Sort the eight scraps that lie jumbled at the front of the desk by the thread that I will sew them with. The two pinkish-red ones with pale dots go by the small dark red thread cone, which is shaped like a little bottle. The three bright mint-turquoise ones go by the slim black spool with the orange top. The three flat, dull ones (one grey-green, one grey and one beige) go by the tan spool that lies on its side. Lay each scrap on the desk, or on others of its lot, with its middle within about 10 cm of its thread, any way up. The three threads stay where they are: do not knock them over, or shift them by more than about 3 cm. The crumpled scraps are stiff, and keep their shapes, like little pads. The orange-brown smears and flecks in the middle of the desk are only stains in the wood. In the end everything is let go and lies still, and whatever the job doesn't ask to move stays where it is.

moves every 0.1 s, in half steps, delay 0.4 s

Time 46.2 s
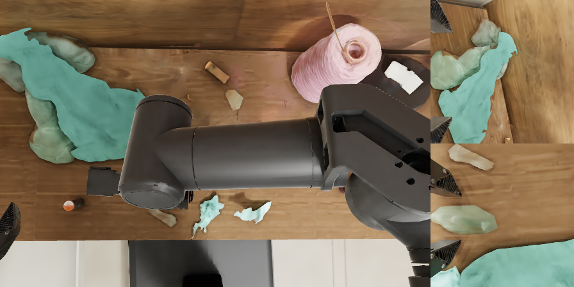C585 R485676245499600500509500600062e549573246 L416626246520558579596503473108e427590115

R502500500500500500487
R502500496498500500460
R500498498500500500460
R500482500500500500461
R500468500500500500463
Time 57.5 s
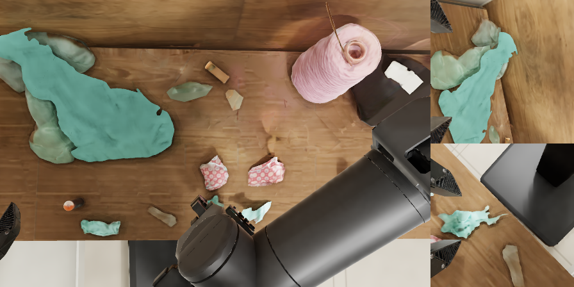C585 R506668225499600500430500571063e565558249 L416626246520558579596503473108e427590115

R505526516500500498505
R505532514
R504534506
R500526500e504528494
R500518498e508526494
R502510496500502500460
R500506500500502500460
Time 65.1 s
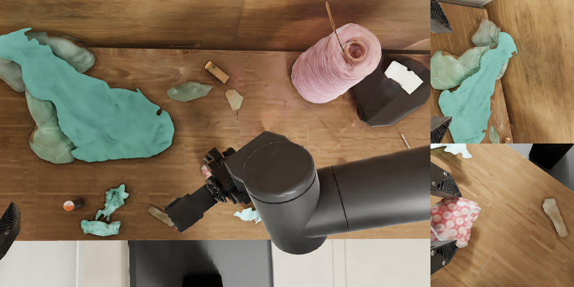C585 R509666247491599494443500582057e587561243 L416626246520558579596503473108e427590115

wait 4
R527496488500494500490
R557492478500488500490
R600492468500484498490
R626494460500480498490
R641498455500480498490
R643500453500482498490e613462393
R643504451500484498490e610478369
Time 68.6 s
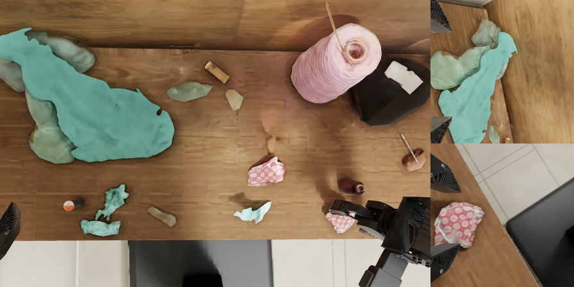C585 R582671222496600491416502554072e631554180 L416626246520558579596503473108e427590115

R389498547498544500500e448502652
R389504547498540500500e436532634
R383508546498538504500
R408512536500524502500
R434514530502514502500
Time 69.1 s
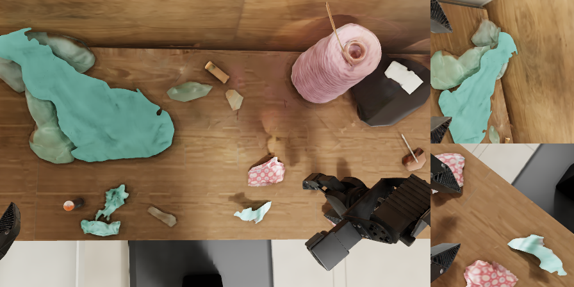C585 R559666236492600495447500585072e625552203 L416626246520558579596503473108e427590115

R467510514500508500500
R490504505
hold
hold
hold
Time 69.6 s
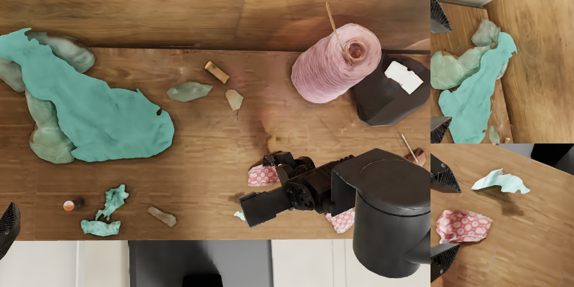C585 R539668244489599497466499594072e613559224 L416626246520558579596503473108e427590115

R502514504
R501528508498500500500
R500536504
R502538502
R500528498
R500518498
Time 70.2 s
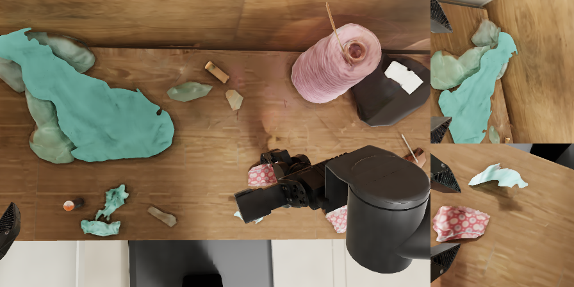C585 R538670246489599496466500594072e611561225 L416626246520558579596503473108e427590115

R500510498500500500460
R500506498500500500460
R500502498500500500460
R500500500500500500460
R500484500500500500460
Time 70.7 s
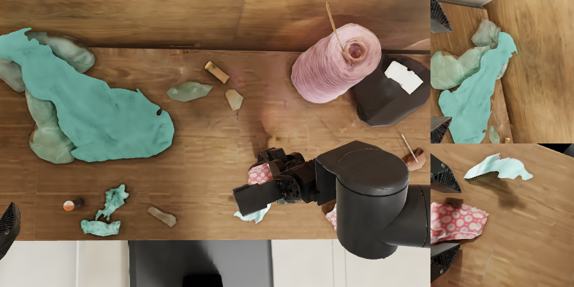C585 R539676246489599496466500594068e609563226 L416626246520558579596503473108e427590115

R500468500500500500460
R498442502500500502460
R498428504
R498452506
R498482506
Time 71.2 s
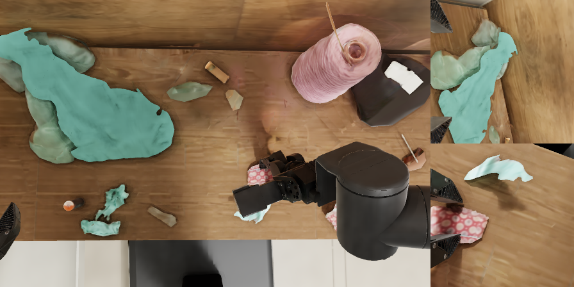C585 R539675245490599496467501594045e610563226 L416626246520558579596503473108e427590115

hold
hold
hold
R530492498500508500490
R562488498500516498490
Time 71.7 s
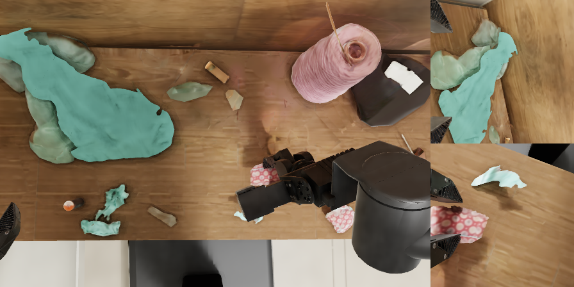C585 R539665246489599496467500594045e613558223 L416626246520558579596503473108e427590115

R604496499500524498490
R630504502500528500490
R626528498500528500490
R608546501500524498490
R562554496498512498490
R526556498e498526500
R502536496500500500516e496522504
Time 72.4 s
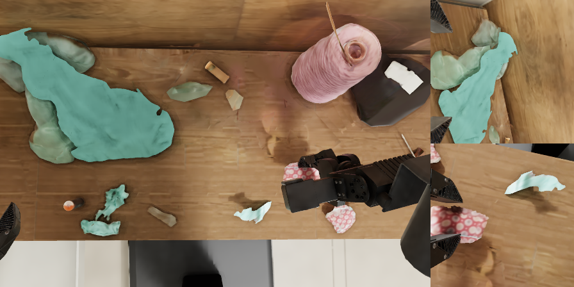C585 R560665246488599498483500599045e624555208 L416626246520558579596503473108e427590115

R500518494500500500516
R500504498500500500514
R500502502500500500506
hold
hold
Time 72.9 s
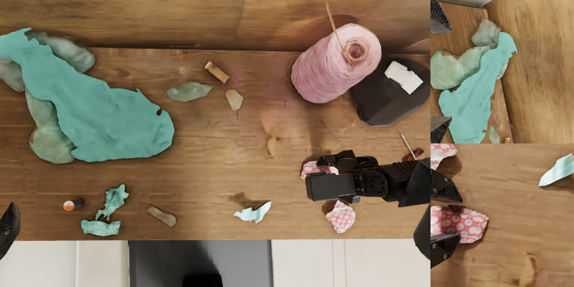C585 R571675246489599499491500600049e626557201 L416626246520558579596503473108e427590115

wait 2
R500476502
R500454500
R486444499502502506500
R473444492501502510500
R440456468499504522508
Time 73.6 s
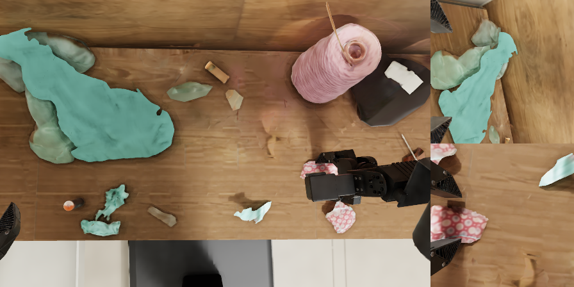C585 R571674245489599498491501600059e627557200 L416626246520558579596503473108e427590115

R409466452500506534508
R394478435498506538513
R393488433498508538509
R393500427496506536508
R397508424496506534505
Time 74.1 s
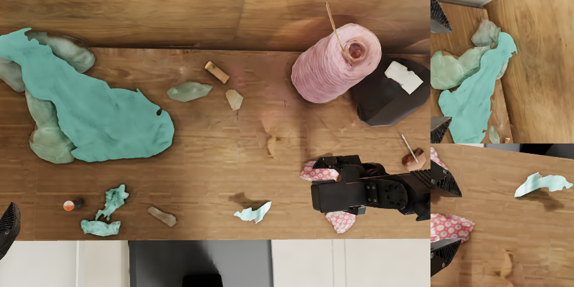C585 R562663241477597499493500600063e629554194 L416626246520558579596503473108e427590115

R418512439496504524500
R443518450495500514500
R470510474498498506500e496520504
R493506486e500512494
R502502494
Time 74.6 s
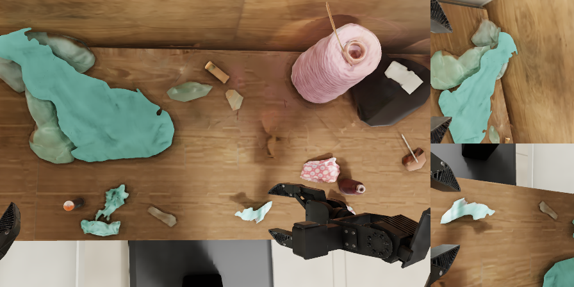C585 R533662225446584501501499600076e630556191 L416626246520558579596503473108e427590115

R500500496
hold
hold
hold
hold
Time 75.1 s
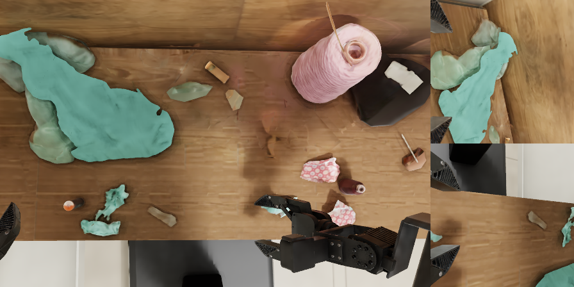C585 R529663222443582500500500600076e629558191 L416626246520558579596503473108e427590115

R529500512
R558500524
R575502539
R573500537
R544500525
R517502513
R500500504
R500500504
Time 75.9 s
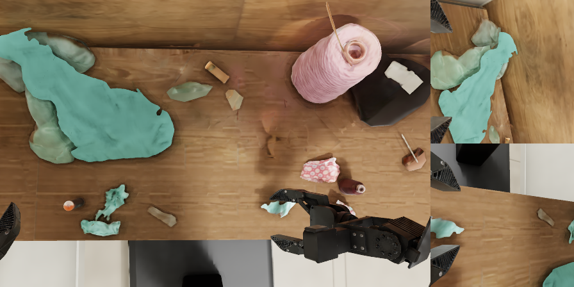C585 R541663226443582499499500600076e631556186 L416626246520558579596503473108e427590115

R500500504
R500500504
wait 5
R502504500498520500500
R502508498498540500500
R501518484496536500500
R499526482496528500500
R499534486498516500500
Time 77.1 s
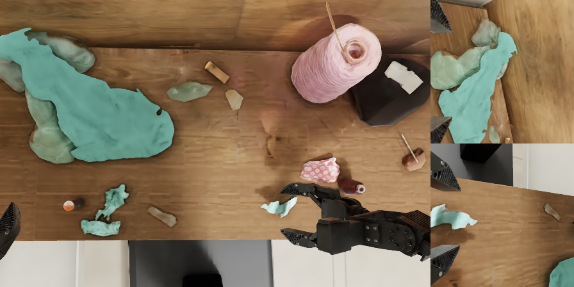C585 R543663229443582502503499600076e631554184 L416626246520558579596503473108e427590115

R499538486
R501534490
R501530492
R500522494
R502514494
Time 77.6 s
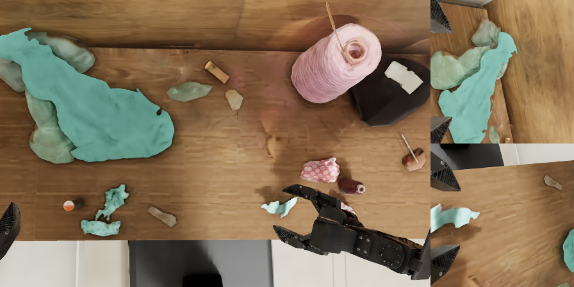C585 R543669228445582516528499596076e631556184 L416626246520558579596503473108e427590115

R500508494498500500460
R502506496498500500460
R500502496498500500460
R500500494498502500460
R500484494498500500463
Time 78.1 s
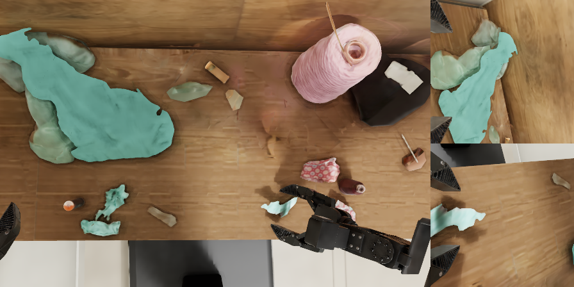C585 R543674228445582516528500596069e630558187 L416626246520558579596503473108e427590115

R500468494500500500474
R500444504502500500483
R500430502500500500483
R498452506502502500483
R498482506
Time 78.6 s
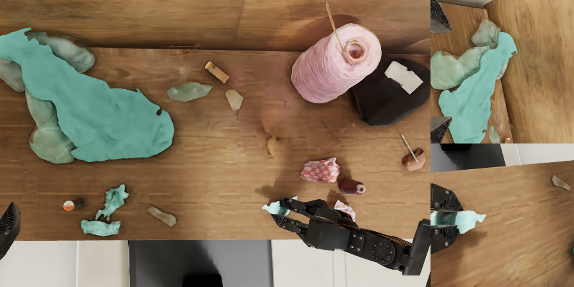C585 R544671227445582515528501596019e631557185 L416626246520558579596503473108e427590115

hold
hold
hold
hold
hold
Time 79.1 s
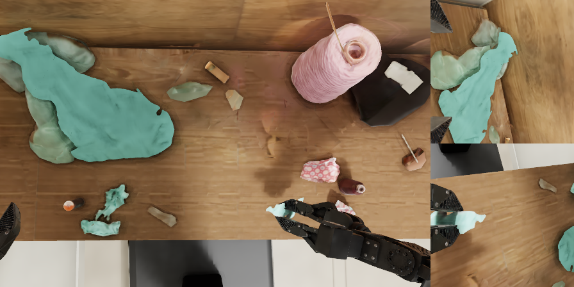C585 R543662227446582516528500596019e631554182 L416626246520558579596503473108e427590115

R474488504500502502490
R448476507498504504490
R403468514499504508490
R373468520501508510490
R353472519501504512490
R353480517501504510490
R355488523501506508490e421590609
R353494519499504508490e408598590
R349498518499506510490
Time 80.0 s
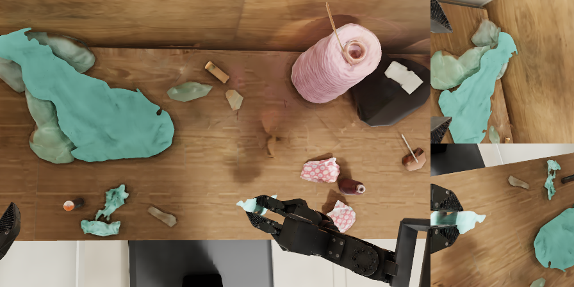C585 R520656231442579519536504593019e625562198 L416626246520558579596503473108e427590115

R351502518499506510490
R353508517499506510490
R353510519499508510490e376584528
R355520517499508508490e374584508
R357526517497510508490
